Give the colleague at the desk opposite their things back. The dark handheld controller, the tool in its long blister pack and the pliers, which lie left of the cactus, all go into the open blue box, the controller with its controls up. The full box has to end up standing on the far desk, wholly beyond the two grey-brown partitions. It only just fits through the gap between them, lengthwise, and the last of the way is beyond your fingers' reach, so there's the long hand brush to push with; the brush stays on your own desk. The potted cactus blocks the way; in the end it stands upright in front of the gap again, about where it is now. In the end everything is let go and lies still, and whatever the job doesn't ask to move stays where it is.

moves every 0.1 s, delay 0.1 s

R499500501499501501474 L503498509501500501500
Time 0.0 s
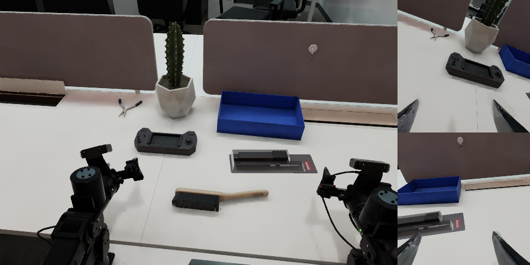C541 R593637372508513599599509491088 L444645387512524596595470496088

R499501502499501501474 L506495517502501502500
R496501507495507506485 L506489524505501502500
R492500513492512510500 L507484527507501503500
R491498516491516513500 L508481528508501503500
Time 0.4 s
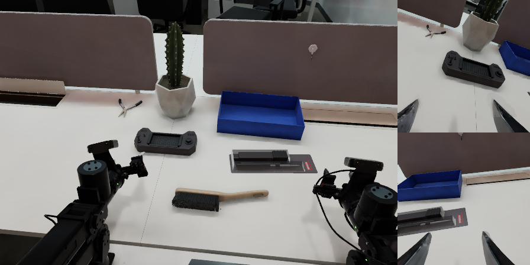C541 R590640373508521597599511489063 L447646392514527595596471494088

R494497516491518514500 L508478530509501503500
R493498516491518514500 L508480530509501503500
R492501515490517514500 L508482529508501503500
R491504514489517514500 L508482528507501503500
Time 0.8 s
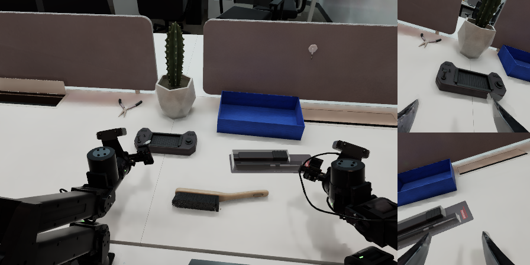C541 R586641379521538590592522469063 L450643402515523596597475491088

R491505514489517514500 L508483528507501503500
R490507513488517514500 L508486528506501503500
R490506513488517513500 L508487528506501503500
R490506512488516513500 L508486528506501504500
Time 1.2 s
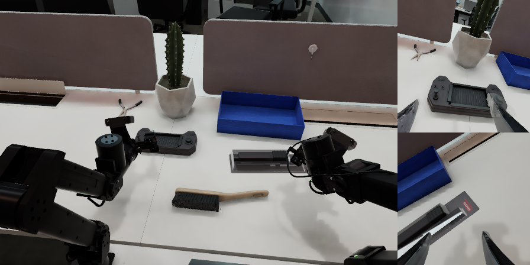C541 R581643385529556577580530448063 L454639413516518597597479488088

R490506511488516513500 L509487528505501504500
R489507511487515513500 L509487528505501503500
R489508511487515513500 L508489528505501503500
R489508511486515513500 L508489528505501503500
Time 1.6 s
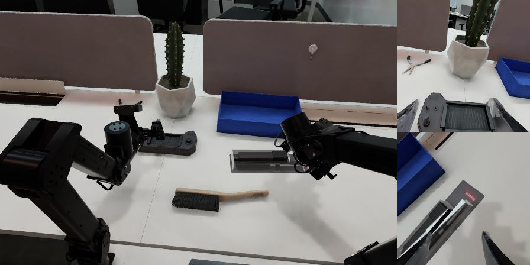C541 R575645391532572562564532430063 L457636424517514597598484485088

R489507511486516513500 L509489527505501504500
R489506510486516513500 L509488527504501504500
R489507509486515512500 L509489526504501504500
R489507509486515512500 L509490527504501503500
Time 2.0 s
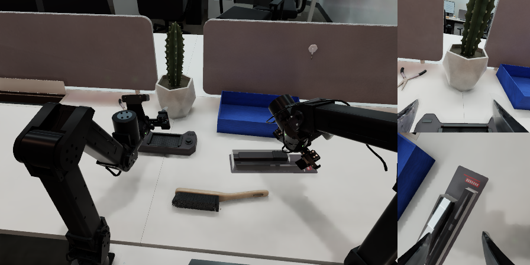C541 R569647397528586543545528415063 L461633434518511598598488483088

R488506509486515512500 L509492527503502504500
R488505509486515513500 L509490527504502504500
R488506508485514512500 L509491526504502504500
R488506508485514512500 L509493526503502503500
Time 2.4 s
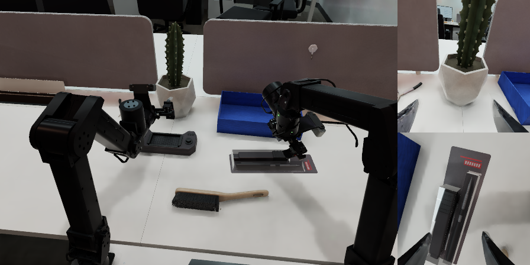C541 R563649402519595524525519405063 L464630445519507598598493481088

R488506508485515512500 L510491527503502503500
R487505509488512509500 L510492525503502503500
R488504508491508506500 L509494522503502504500
R489503507493505504500 L507495518502502503500
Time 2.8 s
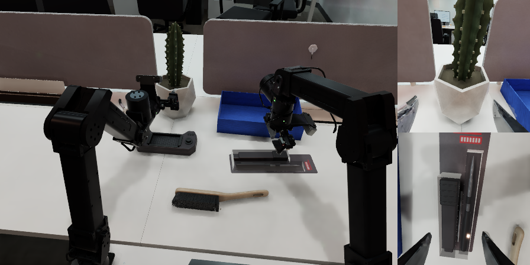C541 R558652408508599508508507401063 L467628455521504598598497479088

R492502506495504503500 L506494514502501502500
R495502503495504502500 L504495511
R496501502496503501500 L504496509501501502500
R497501501496503501500 L503496508
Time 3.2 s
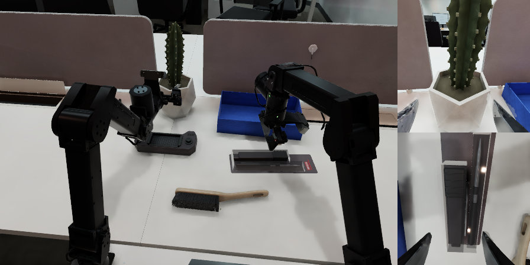C541 R554653412503600503503503400063 L469627460522503597598499478088

R497501501496503501500 L503496508
R497501501496503501500 L503496508501501502500
R498501501497502500500 L503497507
R499500499497502500500 L502497505
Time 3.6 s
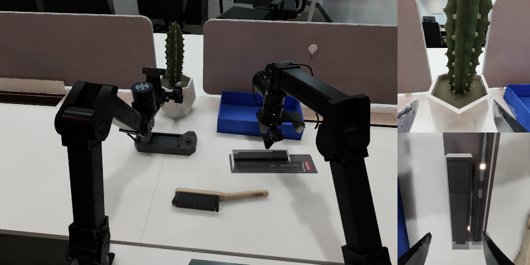C541 R552654414501600501500501400063 L470626463523503597597500477088

R501499497 L501497502
R502499496 L501497501
R502499496 L500498501
R502499496 L501498500
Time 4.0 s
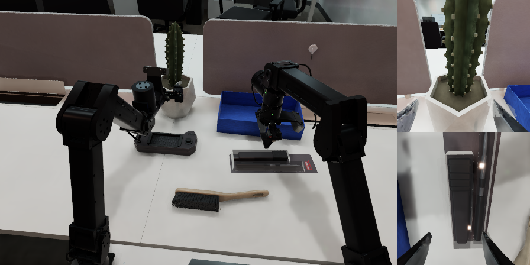C541 R551654415501600500500500400063 L470626464523503597597501477088

R502499496 L501497500
R502499497 L500497500
R501499499 L500498500
R501499499
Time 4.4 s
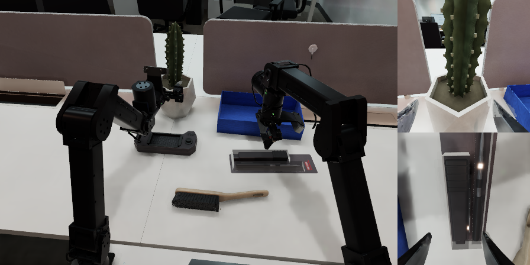C541 R551654414501600499499499400063 L471626464523503597597501477088

hold
hold
hold
hold
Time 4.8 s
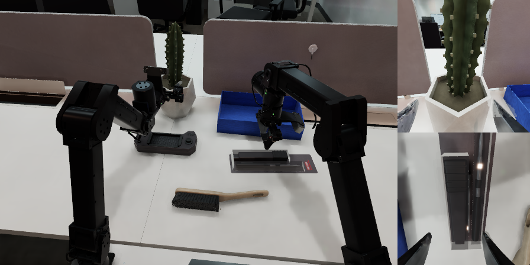C541 R551654414501600498499498400063 L471626464523503597597501477088

L502499507
L503499513
L506502524
L508506530
L506506522
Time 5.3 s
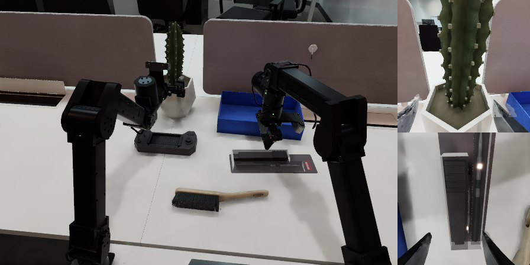C541 R551654414501600498499498400063 L472624470523501597597501477088

L504506518
L505505518
L505505518
L504505515
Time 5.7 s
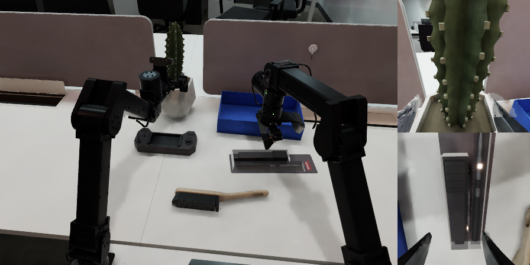C541 R551654414501600498499498400063 L474624478523502597597501477088

L503505512
L503505510
L503505509
L502505508
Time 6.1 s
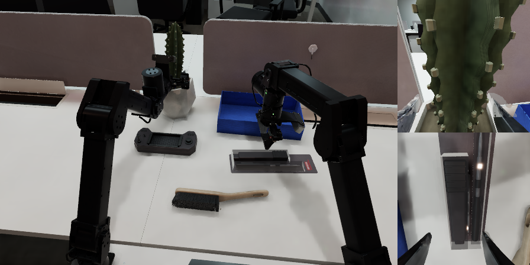C541 R551654414501600498499498400063 L475625483523502597597501477088

L502504508
L503505508
L502505506
L501505502
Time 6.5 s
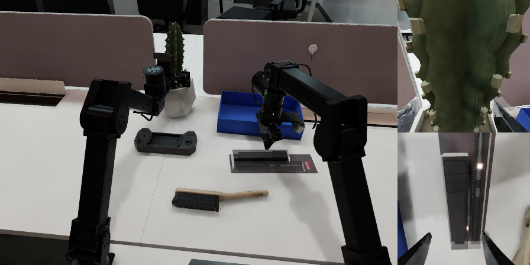C541 R551654414501600498499498400063 L476625485523502597597501477088

L501504501
L501503500
L500503500
L500504500
L500503500
L500503500
L500502500
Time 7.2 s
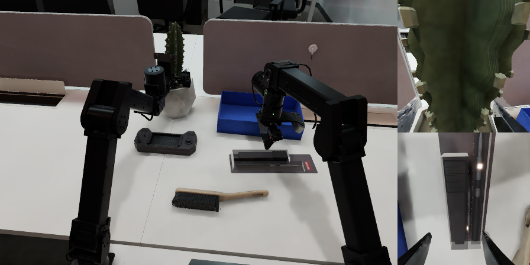C541 R551654414501600498499498400063 L476625486523503597597501477088

L500502500
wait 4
L500500500501500500460
L500500500501500500460
L500499500501500500460
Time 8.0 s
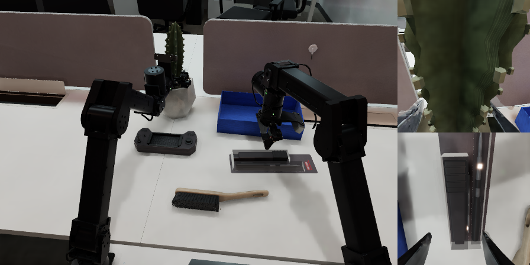C541 R551654414501600498499498400063 L477626486524503597597502476067

L498499501501499500460
L498499501500499499460
L498499500500500499460
L499496500
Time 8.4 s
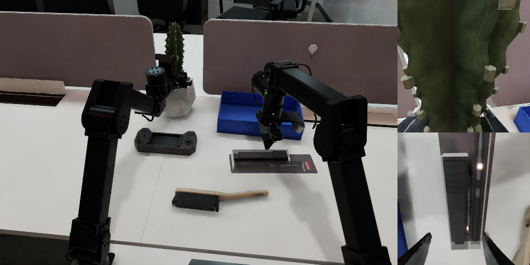C541 R551654414501600498499498400063 L477626485524503597597502476059

L500492500
L500478500
L500463500
L500450499
L500448499506500499490
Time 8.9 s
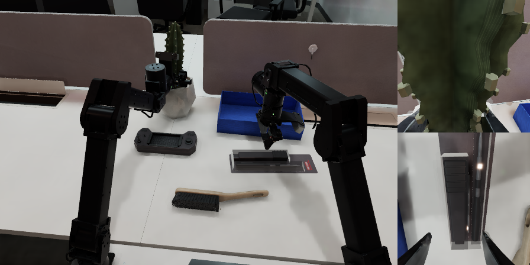C541 R551654414501600498499498400063 L477626486524510597597502476059

L493437498510499498490
L486424498512498497490
L488426498514498496490
L491426499516498496490
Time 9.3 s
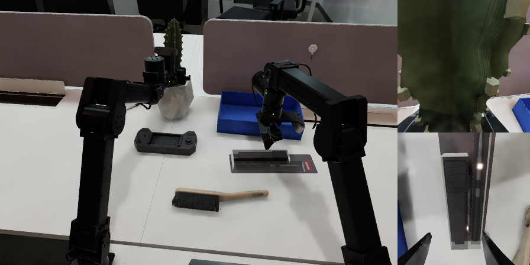C541 R551654414501600498499498400063 L475623485522519596597502477059

L482433496516497496490
L472438493515496497490
L465441491515495497490
L457445493516493497490
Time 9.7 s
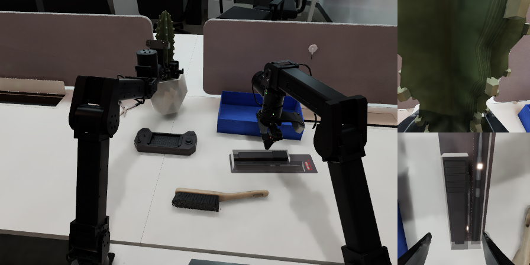C541 R551654414501600498499498400063 L467618484517517597598502482059

L458447493516493498490
L462447492516493498490
L463445491516494498490
L465443491517494499490
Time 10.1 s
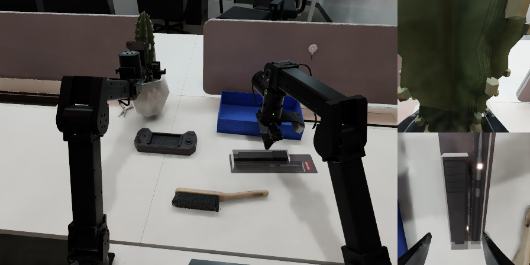C541 R551654414501600498499498400063 L450619482506519598600502494059

L465443491518495499490
L464445491517494499490
L463446490517494500490
L463447490517493500490
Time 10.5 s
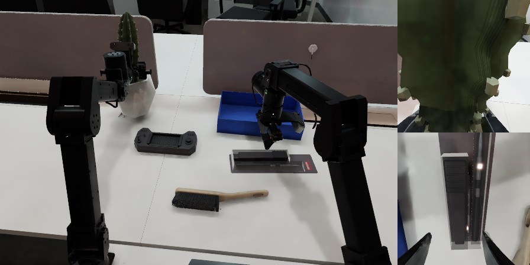C541 R551654414501600498499498400063 L436618479498518598600503502059

L464446489517494500490
L464446489517494501490
L464446488516494501490
L465447488516494502490
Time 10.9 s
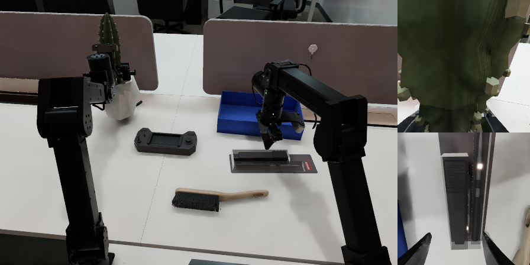C541 R551654414501600498499498400063 L421617476488518598599503512059

L466448487516494502490
L466449487516494503490
L465449487516493503490
L465448486516493503490
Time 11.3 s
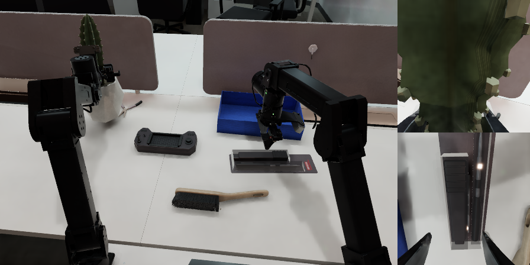C541 R551654414501600498499498400063 L407617471478518596598503522059

L466448486517493504490
L465449485516493504490
L465450485516493504490
L465450484515493505490
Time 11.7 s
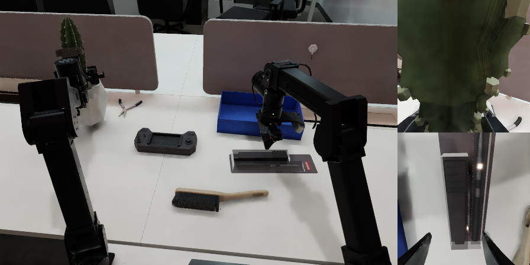C541 R551654414501600498499498400063 L393617466468518593595503532059

L466450484515493505490
L467451484515493506490
L467451484515493506490
L466452484515493506490
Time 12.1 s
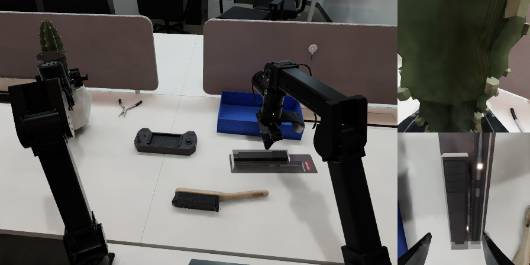C541 R551654414501600498499498400063 L379617460459518589591503541059

L466453484515493507490
L466455484515493507490
L476466489514495507490
L485477494514497507490
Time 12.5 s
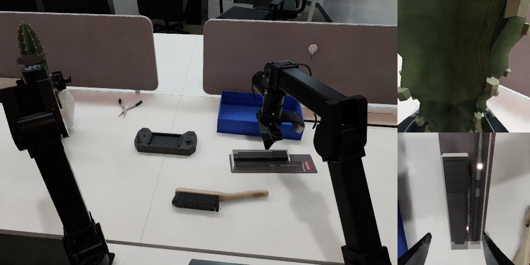C541 R551654414501600498499498400063 L366617454450516585586503550059

R500505500 L495483499513500507490
R500510500 L501482502512502507490
R499518502 L503478504513502507490
R499520503 L503477504514502507490
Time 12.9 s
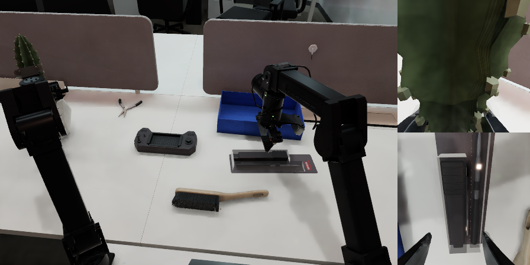C541 R552656413502600497499497400063 L363625452447516583585503553059

R499519503 L502481504512502506490
R499516502 L502485503510501505490
R499513502 L502488503508501504490
R500509502 L502490502506501503490
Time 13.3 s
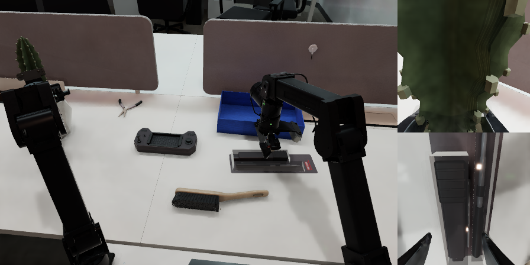C541 R552663413502600497499497400063 L363626453447508584585503553059

R500508502 L502492502505502503490
R500508502 L502495502504502502490
R499508502 L503498502503502502490
R500508501 L503501502502502501490
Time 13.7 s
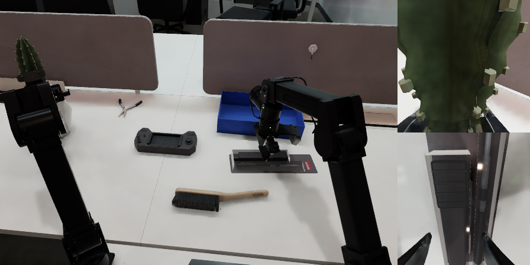C541 R551666413501600498499498400063 L363626453447504585585502553059

R500507501 L503501502
R500504501 L503501502
R500503501 L503501502
R500503500 L503501502
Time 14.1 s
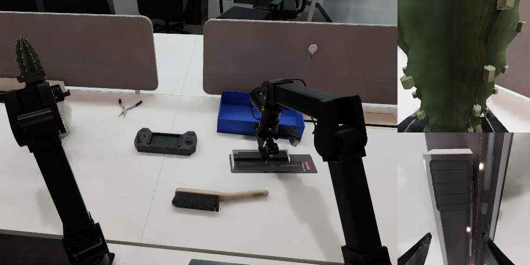C541 R551667413501600498499498400063 L363626453447502585585502553059

R500503500 L503501502
R500503500 L503501502
R500502500 L503501502
L502501501
hold
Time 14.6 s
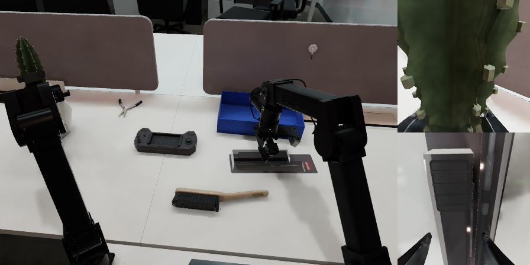C541 R551668413501600498499498400063 L363626453447502585585502553059

hold
hold
hold
R500500500500500500460 L501501500500500500530
R500500500500500500460 L500501500500500500530
